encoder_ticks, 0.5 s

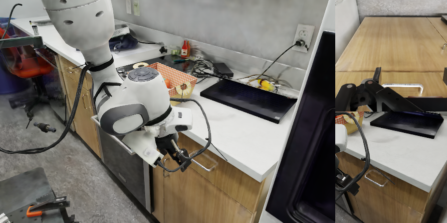R joints -1 27 5 -141 19 185 -21, 539 5 163, 30 2 -95, -8 100 0, 88. Camera 179 -447 695, 51 69 -51, 81 -59 0
2034,2351,2103,447,2262,4155,1810,88

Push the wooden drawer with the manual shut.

2033,2349,2103,447,2262,4150,1808,88
